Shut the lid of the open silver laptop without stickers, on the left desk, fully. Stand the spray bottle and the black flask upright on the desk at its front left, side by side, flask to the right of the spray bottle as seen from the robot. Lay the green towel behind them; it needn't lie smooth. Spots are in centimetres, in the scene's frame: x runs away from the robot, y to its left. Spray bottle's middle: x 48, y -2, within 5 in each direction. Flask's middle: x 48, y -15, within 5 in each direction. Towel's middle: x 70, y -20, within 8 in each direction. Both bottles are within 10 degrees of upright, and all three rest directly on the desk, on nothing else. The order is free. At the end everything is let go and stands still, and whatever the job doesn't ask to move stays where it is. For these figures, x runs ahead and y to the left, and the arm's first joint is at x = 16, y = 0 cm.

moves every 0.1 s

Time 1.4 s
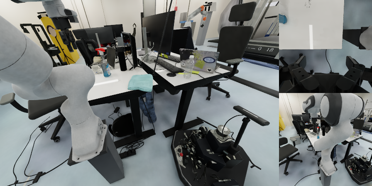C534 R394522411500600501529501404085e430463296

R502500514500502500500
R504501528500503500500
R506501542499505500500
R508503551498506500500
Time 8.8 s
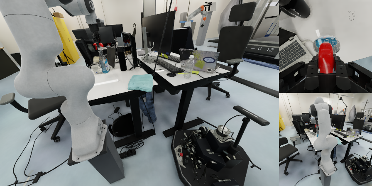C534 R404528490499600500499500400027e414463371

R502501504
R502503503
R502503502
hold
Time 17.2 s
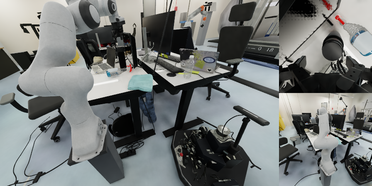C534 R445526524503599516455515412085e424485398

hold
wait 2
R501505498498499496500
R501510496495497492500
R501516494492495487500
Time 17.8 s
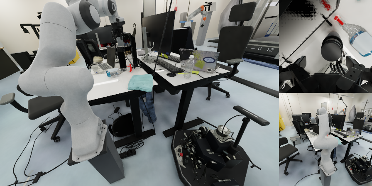C534 R445528523504599513455514412085e424486398

R501519494490493483500
R501527496490493484500
R502533498490493486500
R505537499492494491500
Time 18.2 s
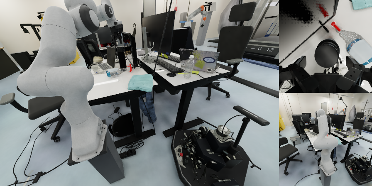C534 R444536521515599504460510409085e421490401

R507538500493495494500
R508530500495496496500
R508522500497496497500
R507511501498496497460
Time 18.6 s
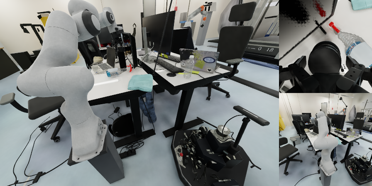C534 R444546521516599498460505408083e420494404

R506503501499496497460
R506499502500496497460
R506498501500496497460
R506498501500496497460
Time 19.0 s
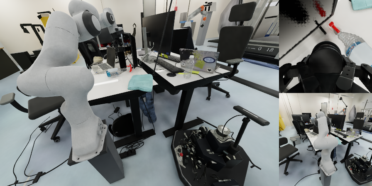C534 R444547521516599498461504408061e420495404

R506499501500496497460
R506498501500497497460
R505499501501498498460
R503499502
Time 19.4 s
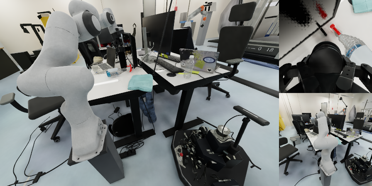C534 R445547521518598498463505407061e420495404

R501499502
hold
hold
R498489498
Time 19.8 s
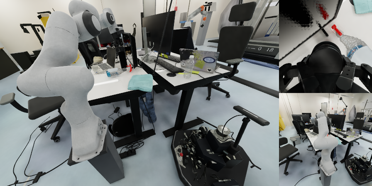C534 R446547522519598499464506407061e420495404

R498479497502500500490
R497468495
R497457493503500499490
R495449489503500499490
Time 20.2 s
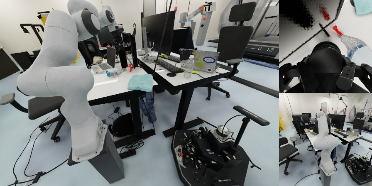C534 R446541522520598502464509407061e420493403

R493446485
R491446481501501500490
R491449479
R492462483
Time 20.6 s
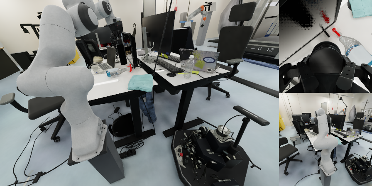C534 R445528519520598504464512407061e420488400

R494476487
R496487491
R497493493
R497494494
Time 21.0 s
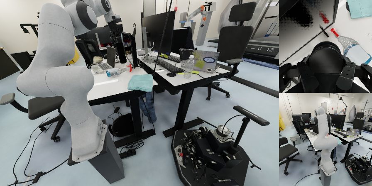C534 R445525518520598504464511407061e420487399

R497494494
R497493495
R497493497
R498494498
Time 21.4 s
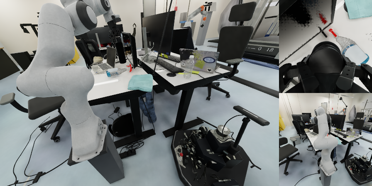C534 R444524517520598503464510407061e419486399

R500496499
hold
hold
hold
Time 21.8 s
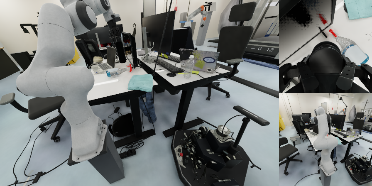C534 R444523516520598503464510407061e419486398

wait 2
R497501485500497500490
R496501470499494500490
R495501470499494500490
R493500458499492501490
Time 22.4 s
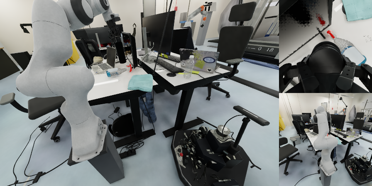C534 R444523512521598503466510407061e418480393

R493501451499489501490
R493503445499488501490
R494504454499489501490
R492505452499489502490
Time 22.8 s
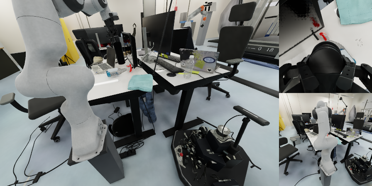C534 R443522501521598502472508404061e417468380

R492506451499488501490
R491506447499487501490
R492505458500489501490
R491504456500488501490
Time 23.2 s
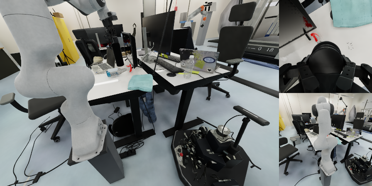C534 R442522488520598501479506402061e418461368

R490504455501488501490
R490504450501487501490
R490504460501489501490
R490504458501488501490
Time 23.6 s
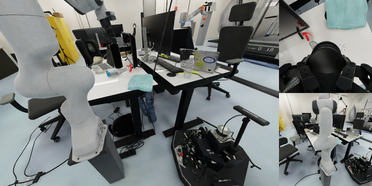C534 R441523476519598501487504401061e420457356

R489505456501487501490
R489507452501487500490
R490506462501489500490
R490509460502489500490
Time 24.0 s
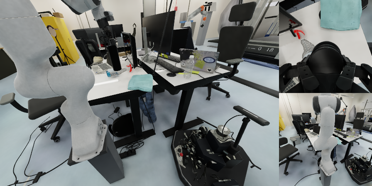C534 R440524465519598501494502400061e421454344

R490511459502488500490
R489514454501487500490
R490511463501489501490
R490511462502489501490
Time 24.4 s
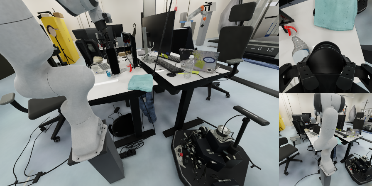C534 R438527453518598501501500400061e423454333

R490512461502489500490
R490515456502488500490
R491512465502490500490
R490512463503490500490
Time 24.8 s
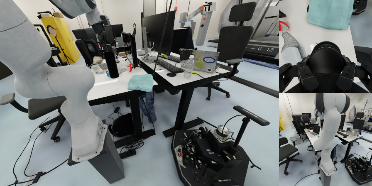C534 R437531442518598500508499400061e425454323

R490512461503489500490
R490512463502489500490
R490515461502489500490
R491515462503489500490
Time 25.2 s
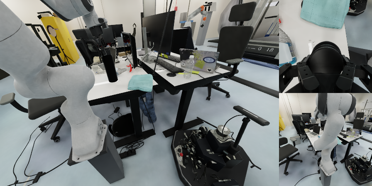C534 R436534433518598500513498401061e427456314

R492512471503491500490
R493515478503492500490
R494516485503493500490
R495514492503494500490
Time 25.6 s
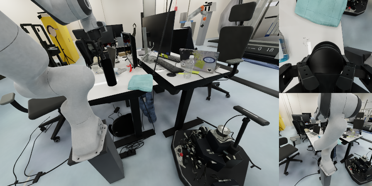C534 R435538425517599501518498402061e428459305

R496515496503495500490
R497514498503496500490
R498512500503496500490
R499511500503497500490
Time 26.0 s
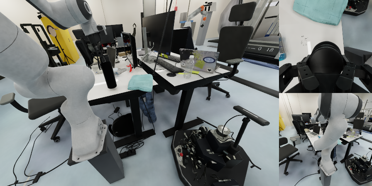C534 R434543423517599501520498402061e429459304

R499510501503497500490
R500507501503497500490
R500507502503498500490
R501506502503498500490
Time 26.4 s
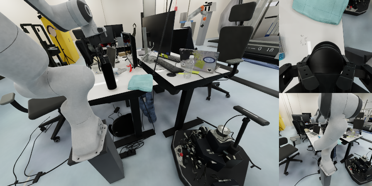C534 R433545423517599502520498402061e429459304

R501506502503498500490
R501506502502498499490
R501504502502498499524
R501503503502498500524
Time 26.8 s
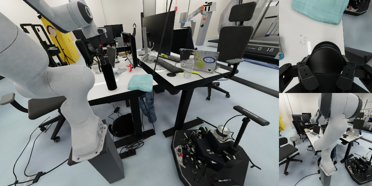C534 R433546423517599502521498402064e429459304

R500502503503498500524
R500502503502499500517
R500503502502499500508
R500504501
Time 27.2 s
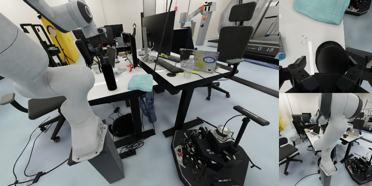C534 R433546423517599503521500402085e429460304

R500505501
R500505500
R500505499
R500503498
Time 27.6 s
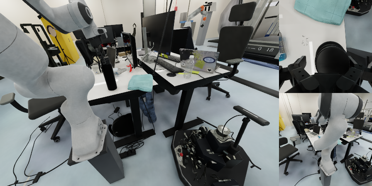C534 R434547424517598504521501402085e429460304

R499502499
hold
hold
hold
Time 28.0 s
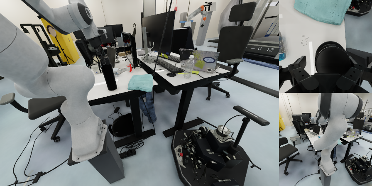C534 R434547424517598504522501402085e428460303

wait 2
R501488495
R502478491
R500456490
R498438491
R498435509499499499500
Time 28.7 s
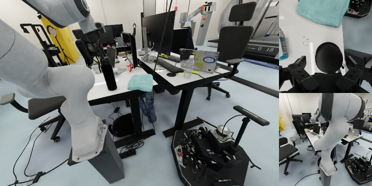C534 R434537422519598507522502403085e428461300

R496440527499498498500
R496465540498498498492
R496487548496498498492
R497504553495498497495
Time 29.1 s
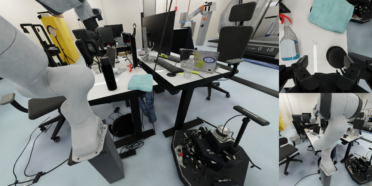C534 R435524431522597511525505403077e427459304

R498512557495498497495
R500514559496498496495
R502513559497498495500
R505514558498498495500
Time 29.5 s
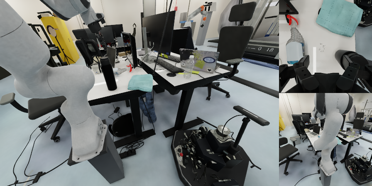C534 R435528445525596510528503404071e425455319

R507516557499498495500
R508518556499498495500
R510522554498498495494
R511525552498498495494
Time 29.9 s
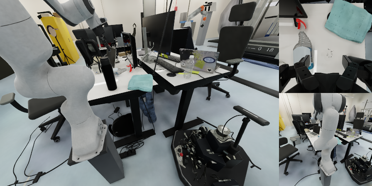C534 R437533459528595512531503405067e422454333

R512527552499499495500
R513530550499499495500
R514531549499499495500
R515533548499499495500
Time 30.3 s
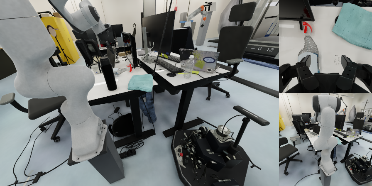C534 R439542471532594514533503406065e420454345

R516533547499499495495
R517534547499499495495
R517534547499499495500
R517535547499499495500
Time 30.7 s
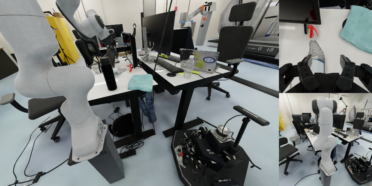C534 R443551481534593515535502406060e419457358

R516536547499499495500
R516536547500499495500
R517537544500499495500
R517537538500499496500
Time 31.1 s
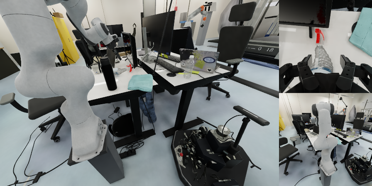C534 R447561491537592516537502407060e418462369

R517534533499499496500
R515529527499500497500
R513524522499500497500
R510520518
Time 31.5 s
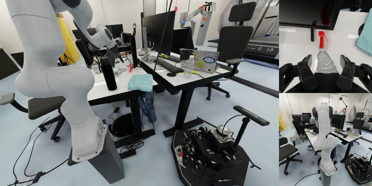C534 R451569496538591516537501407060e418466377

R509517515
R508515513
R507514511
R507513511
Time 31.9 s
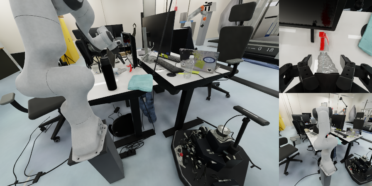C534 R452572498538591516537501407060e418468379

R507513510
R507513511
R506511510
R505509510
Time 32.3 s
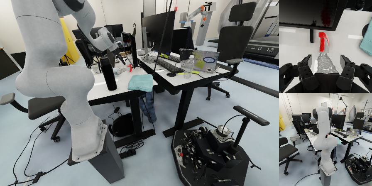C534 R453574498538591516537501407060e418469381

R504507509
R503505509
R503505509
R503505509
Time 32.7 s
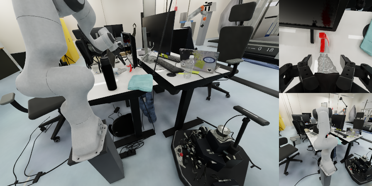C534 R453575498538591516537501407060e418469381

R503505507
R502504505
R500502503
hold
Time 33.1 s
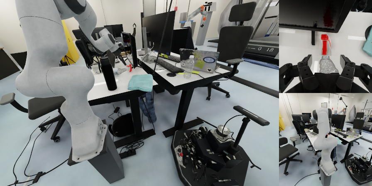C534 R454576501539591516537500407060e418471384

R498498499
R499498497
R500498496
R501498496
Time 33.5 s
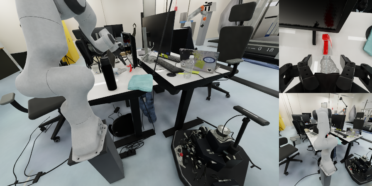C534 R454576501539590516538500407060e417471384

R500498496
R500498497
R499498498
R499498498
R499498498
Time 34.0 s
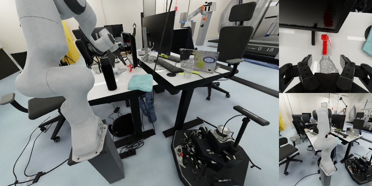C534 R454576501540590516537500407060e417471384

R499498498
R499499498
R499500498
R499501498
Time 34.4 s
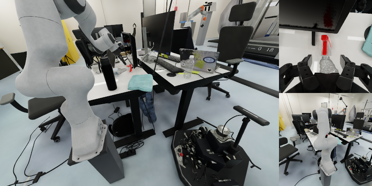C534 R454575501540590516537500407060e418471384

R499502498
R499502498
R503514500
R508525503
R512534506
R515539511
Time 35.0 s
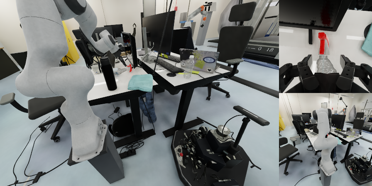C534 R455580499539591514537498407060e418472385

R516538513
R513528513
R512523514
R511518515
